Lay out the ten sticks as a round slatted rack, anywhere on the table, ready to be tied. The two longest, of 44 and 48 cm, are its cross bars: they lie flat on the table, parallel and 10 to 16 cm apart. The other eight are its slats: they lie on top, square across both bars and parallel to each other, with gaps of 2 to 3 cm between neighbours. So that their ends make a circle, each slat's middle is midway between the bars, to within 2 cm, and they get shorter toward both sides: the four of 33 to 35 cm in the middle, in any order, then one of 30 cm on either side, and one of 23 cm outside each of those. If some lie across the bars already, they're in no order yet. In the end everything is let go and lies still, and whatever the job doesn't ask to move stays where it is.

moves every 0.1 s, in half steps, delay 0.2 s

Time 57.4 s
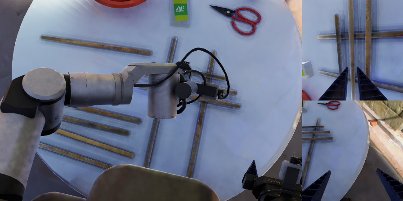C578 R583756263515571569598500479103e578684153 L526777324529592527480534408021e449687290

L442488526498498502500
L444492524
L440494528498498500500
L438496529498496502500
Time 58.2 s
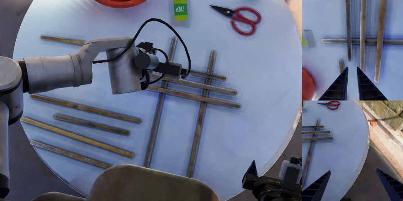C578 R583756263515571569598500479103e578684153 L501773336525593527481531407021e431681293

L438500529498498502500
L438502529
L441502530500496502500
L435504531
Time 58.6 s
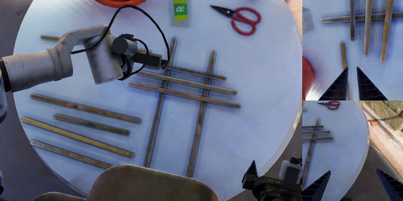C578 R583756263515571569598500479103e578684153 L488773341522594526482530406021e423680292

L439504531498496502500
L440508528
L448508527
L450508524498496502500
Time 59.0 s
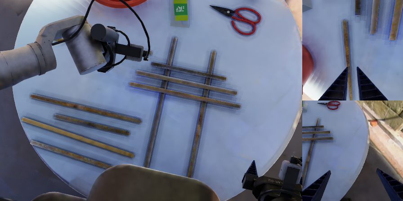C578 R583756263515571569598500479103e578684153 L476774347520595525483529406021e418678291

L463504520
L476502513
L480504510
L482506510
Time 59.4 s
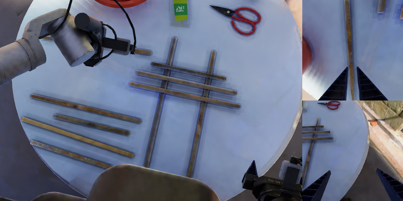C578 R583756263515571569598500479103e578684153 L467776351519595525484528405021e416678291

L482506510500496500500
L486504509
L489504506
L491504506
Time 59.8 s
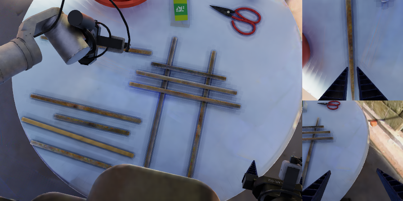C578 R583756263515571569598500479103e578684153 L463777352519595525484528405021e415678290

L491504506
L491502506
L493502506
L497500505
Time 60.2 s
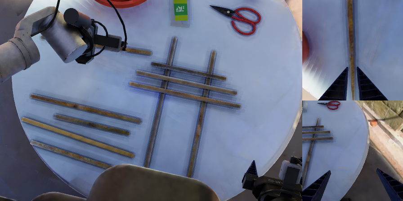C578 R583756263515571569598500479103e578684153 L461778353519595525485528405021e415679290

hold
hold
hold
hold
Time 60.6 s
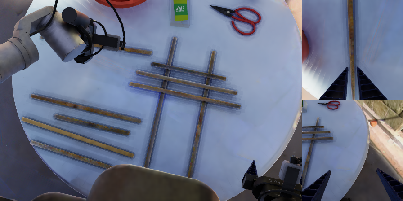C578 R583756263515571569598500479103e578684153 L461778354519595525485528405021e415679290

hold
L500504502
L500508502500500502500
L500512502
L498512502
L496512503
L496510501
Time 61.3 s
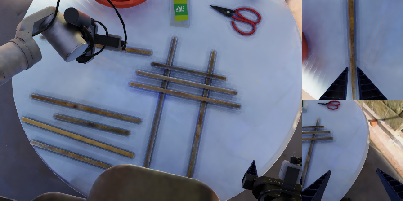C578 R583756263515571569598500479103e578684153 L461780354518595525485528405021e416680290

L498512500
L498512502
L498512500
L496510501
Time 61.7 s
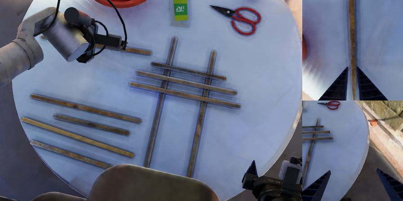C578 R583756263515571569598500479103e578684153 L461781355518595525485528405021e418681290

L498510500e511496506
L498512502e513496505
L497510505
L498508502
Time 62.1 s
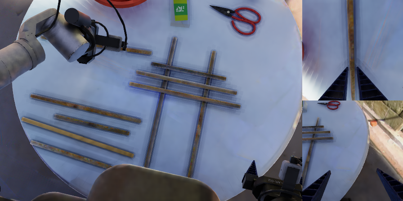C578 R583756263515571569598500479103e578684153 L461784355518595525485528405021e419682290

L498506500
L498506500
L498506500
L498506500
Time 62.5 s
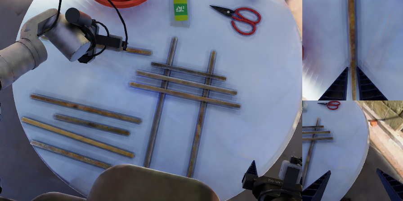C578 R583756263515571569598500479103e578684153 L461785356518595525485528405021e421682291

L498506500
L500506500
L500506498
L500500500
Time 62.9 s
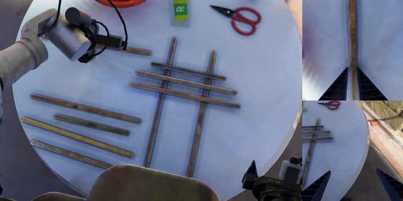C578 R583756263515571569598500479103e578684153 L461785356518595526485528405021e422683291

hold
hold
hold
L500502500500500500494
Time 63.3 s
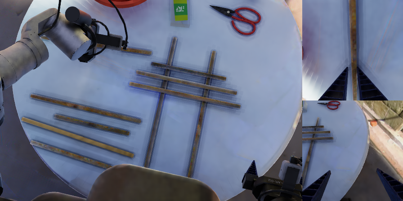C578 R583756263515571569598500479103e578684153 L461785357518595525485528405021e422683291

L500502500500500500494
L500502500500500500481
L498502500500500500484
L500502500500500500489
L500502500500500500490
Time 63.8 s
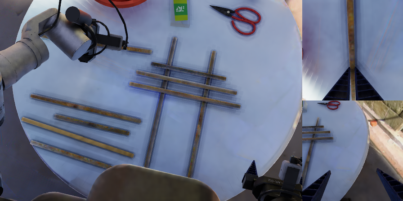C578 R583756263515571569598500479103e578684153 L461786357518595525485528405012e422683291

L500500500500500500489
L500462500
L500424500
L503442505
L506482501
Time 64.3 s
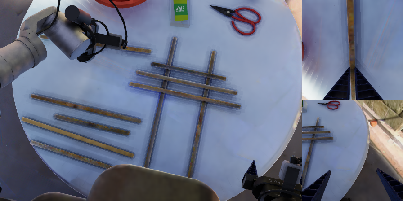C578 R583756263515571569598500479103e578684153 L461781356518595525486527405012e420681291

hold
hold
hold
hold
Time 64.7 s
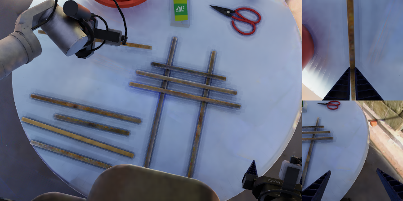C578 R583756263515571569598500479103e578684153 L461776357518595525485528405012e417677292

L521492483
L546484464502502500490
L543486471
L539490472
L546490464
L564490454
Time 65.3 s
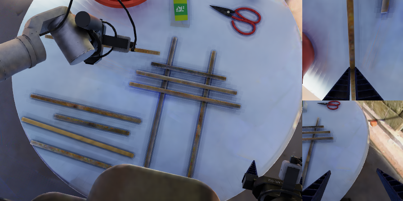C578 R583756263515571569598500479103e578684153 L468774351518595526485529405012e417675292

L539494472
L537496472502504500490
L546496466
L566496452
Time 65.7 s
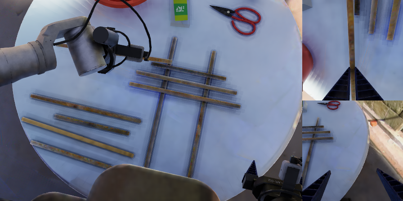C578 R583756263515571569598500479103e578684153 L477773345518595526485529406012e419675293

L539496472
L537498472502504500490e512516498
L546498464e520520498
L565500450
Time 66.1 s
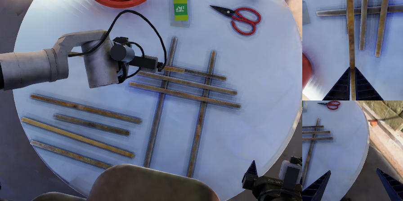C578 R583756263515571569598500479103e578684153 L485772338518594527484530406012e422677293

L538498474
L538498474502504500490
L546500466
L565502450
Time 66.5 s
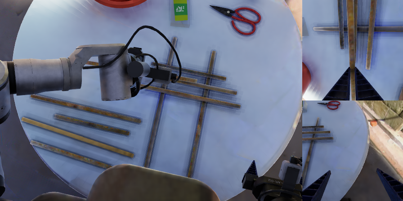C578 R583756263515571569598500479103e578684153 L494773331519594528483531406012e427680293

L536500474
L535502472500504500490
L546504466
L562504453502504498490
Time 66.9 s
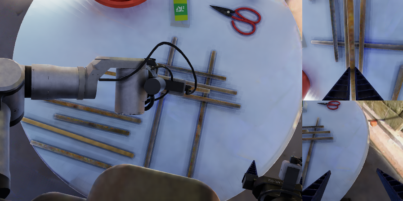C578 R583756263515571569598500479103e578684153 L504773323519594528482531407012e433683293

L534502477e523518491
L533506473e526520489
L546510464
L556510456
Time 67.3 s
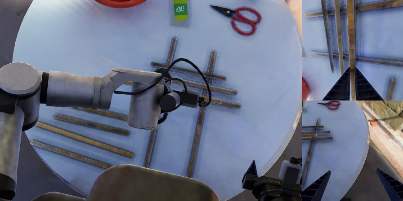C578 R583756263515571569598500479103e578684153 L512774316520594528480532407012e440686291

L532508477
L525508485502502502490
L525510485
L528512478
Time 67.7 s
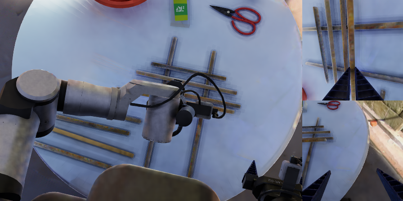C578 R583756263515571569598500479103e578684153 L521776310520594528480532407012e448689289

L518508488
L507512494
L502516502
L500518500
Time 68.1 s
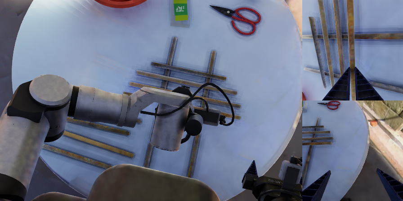C578 R583756263515571569598500479103e578684153 L526778306520594529479533408012e452691287

L500514500
L500512500
L500510500
L502512500
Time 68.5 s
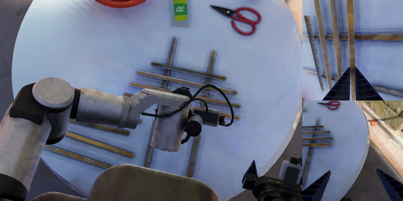C578 R583756263515571569598500479103e578684153 L525781306520594529480533408012e453692286

L500508500
L500504500500502500514
L500504500500502500511
L500504500500500500508
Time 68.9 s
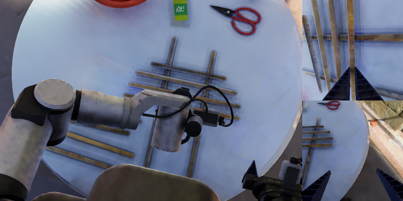C578 R583756263515571569598500479103e578684153 L526783306520594529479533408012e453693285

hold
hold
hold
L498476492
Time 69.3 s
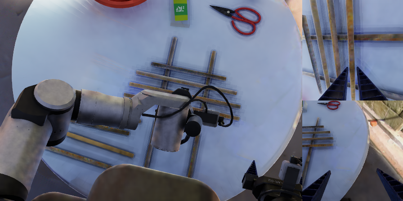C578 R583756263515571569598500479103e578684153 L526783306520594529479533408021e453692286

L496452482
L475454489495502497509
L453470497491502496509
L433482503491502496505
L436486497491502496500
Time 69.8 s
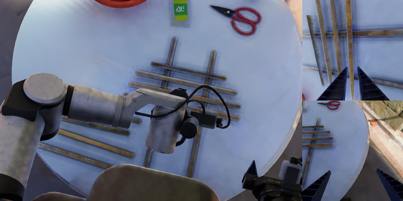C578 R583756263515571569598500479103e578684153 L521776305521594527479531407027e447690288

L430490498491502498500
L461492498493502497500
L459496498493500497500e450498494
L445494499491502496500e433494491
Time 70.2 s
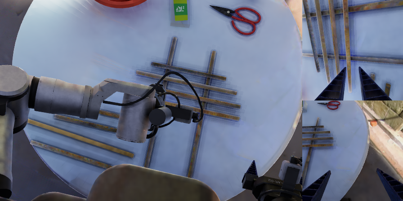C578 R583756263515571569598500479103e578684153 L508774305523595521479526406030e432687291

L427498502491500498500
L459496500
L459498498493502497500
L445498499491502496500
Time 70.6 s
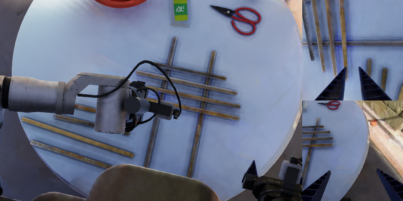C578 R583756263515571569598500479103e578684153 L496774305524596516479521405030e420684289

L425500505491500498500
L459500498
L458500502496500499500
L445502501493502497500
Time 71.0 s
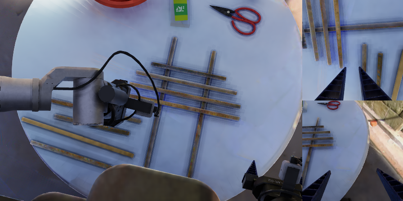C578 R583756263515571569598500479103e578684153 L485774305526596510478516404030e409680287

L425504505491500498500
L456502503495498497500
L454506505496498499500e469494480
L451508502493502497500
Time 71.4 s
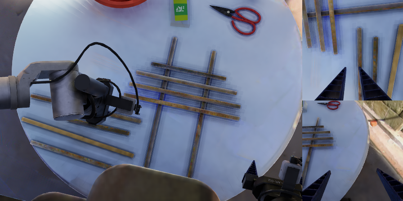C578 R583756263515571569598500479103e578684153 L474774305528596505477512403030e401676284

L444510505494498499500
L458506504496498499500
L472502504
L478504502498500498500
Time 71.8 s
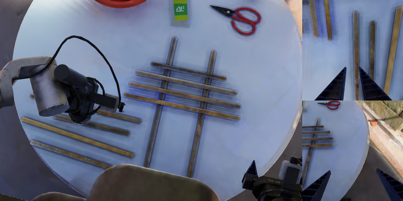C578 R583756263515571569598500479103e578684153 L464776305529596501477508403030e395674280

L480506502496500499500
L478508504496500499500
L484506503
L484506501
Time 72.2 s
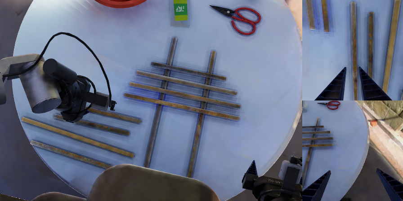C578 R583756263515571569598500479103e578684153 L459777305530595499476506403030e393673279

L488504500
L490504500498500500500
L490504500496500499500
L488504500
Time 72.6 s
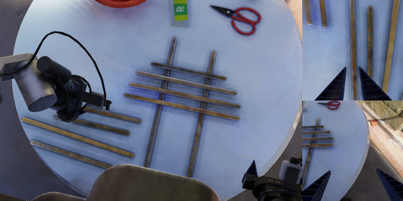C578 R583756263515571569598500479103e578684153 L457778306530595498476506403030e392673278

L493502504
hold
hold
hold
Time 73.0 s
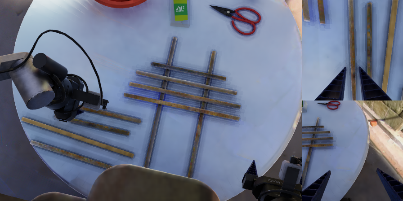C578 R583756263515571569598500479103e578684153 L455779306531595496476504403030e392673278

hold
L500518502
L500536502
L498536498
L498526498
L498514500500500502492
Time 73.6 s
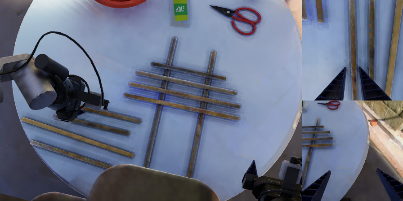C578 R583756263515571569598500479103e578684153 L455783306531595496476504403030e393675278

L498508498500500502492
L498504498500500500474
L498502498500500500478
L498502498498500500490
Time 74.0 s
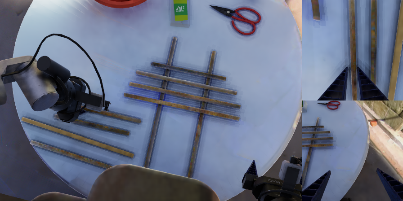C578 R583756263515571569598500479103e578684153 L455786306531595497476504403017e394677278

L498502498498500500490
L498502498500500500490
L498464498
L498426498
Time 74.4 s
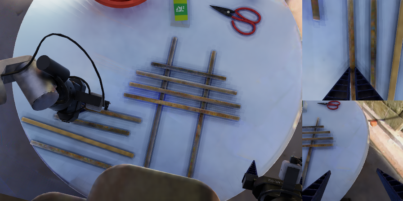C578 R583756263515571569598500479103e578684153 L455786306531595496476504403011e394676278

L505442505
L509480502
L504498497
hold
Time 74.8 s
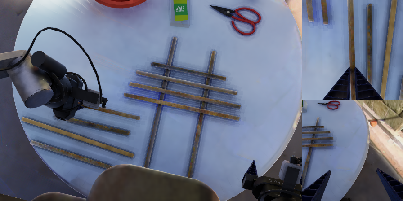C578 R583756263515571569598500479103e578684153 L455777306531595497476504403011e391671278

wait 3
L530490496
L558482492
L548486494
L544490495
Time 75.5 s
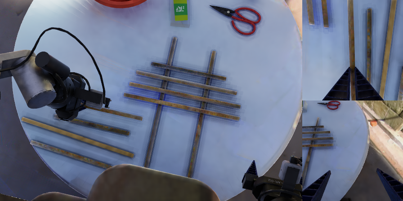C578 R583756263515571569598500479103e578684153 L459775305530595496477504403011e392672279

L558492494502498502490
L576490491
L571494490
L569496490
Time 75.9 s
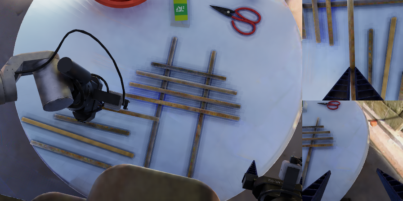C578 R583756263515571569598500479103e578684153 L470773304531595497477504403011e398674282

L570498492
L570500494502500500490e547534511
L568502494e549534509
L570500492
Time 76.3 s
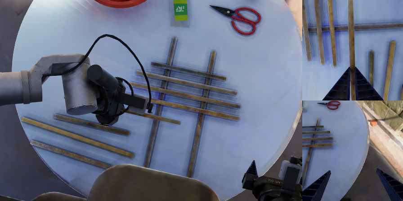C578 R583756263515571569598500479103e578684153 L485772302531595497477505403011e408679287

L570502494502498500490
L570504494
L568508492
L566510495502500500490
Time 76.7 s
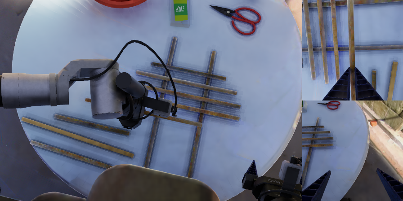C578 R583756263515571569598500479103e578684153 L500773300531595498478506403011e420685289

L566512495
L560512494
L538508498
L529512500e529516490
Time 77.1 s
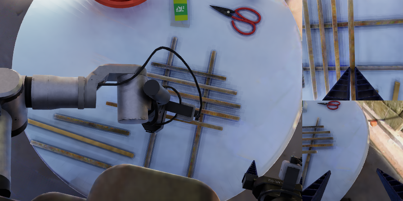C578 R583756263515571569598500479103e578684153 L515774298532595499477506403011e432689289

L529516500502498502490e530518488
L532514496
L520512500
L509514502
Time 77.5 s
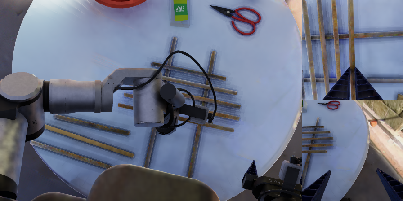C578 R583756263515571569598500479103e578684153 L522776297531595499477507403011e440692288

L501518504
L498518502
L498516500
L498514500
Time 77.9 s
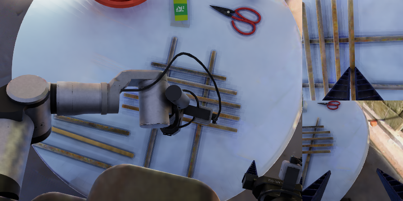C578 R583756263515571569598500479103e578684153 L524779297531595500478507403011e443693287

L498514500
L498514500
L498510500
L498506500500500500514
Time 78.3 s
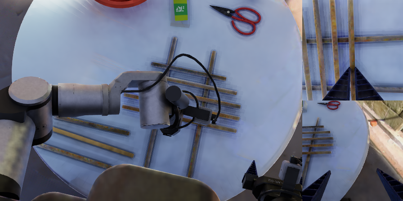C578 R583756263515571569598500479103e578684153 L524781297531595500478507403011e443694286

L498506500502500500511
L498504500500500500508
hold
hold
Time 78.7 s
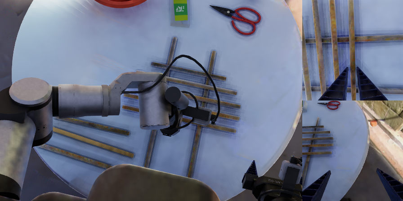C578 R583756263515571569598500479103e578684153 L524782297531595500478507403021e443694286

hold
hold
L500476500
L500452498
L478454494500502500509
